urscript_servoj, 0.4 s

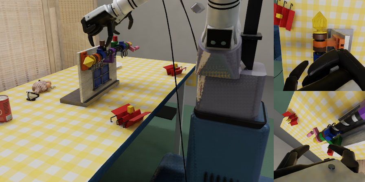R joints 106 -57 25 -107 65 55 232, 412 -70 272, 0 -55 -84, 71 59 -39, 42, tips -7 68 134, -6 131 141, -14 89 85, -32 88 81, -51 93 79. L joints -89 -77 -38 -114 -39 99 81, 422 117 238, 0 0 -100, 100 4 0, 44, tips 14 63 135, 15 128 142, 20 86 84, 37 87 77, 55 94 72. Camera -49 878 391, 36 -86 -35, -92 -39 0
servoj([1.8473, -0.9914, 0.4425, -1.8638, 1.1302, 0.9684, 4.0416]) # right
rq_move(152) # right
set_thumb([-0.007, 0.068, 0.134]) # right
set_index([-0.006, 0.131, 0.141]) # right
set_middle([-0.014, 0.089, 0.085]) # right
set_ring([-0.032, 0.088, 0.081]) # right
set_little([-0.051, 0.093, 0.079]) # right
servoj([-1.5585, -1.3498, -0.6691, -1.9850, -0.6847, 1.7247, 1.4159]) # left
rq_move(147) # left
set_thumb([0.014, 0.063, 0.135]) # left
set_index([0.015, 0.128, 0.142]) # left
set_middle([0.020, 0.086, 0.084]) # left
set_ring([0.037, 0.087, 0.077]) # left
set_little([0.055, 0.094, 0.072]) # left

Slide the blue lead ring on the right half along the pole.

servoj([1.8140, -1.0572, 0.4449, -1.8901, 0.9860, 1.1059, 4.4130]) # right
rq_move(133) # right
rq_move(133) # left
set_thumb([0.014, 0.064, 0.135]) # left
set_little([0.056, 0.094, 0.073]) # left
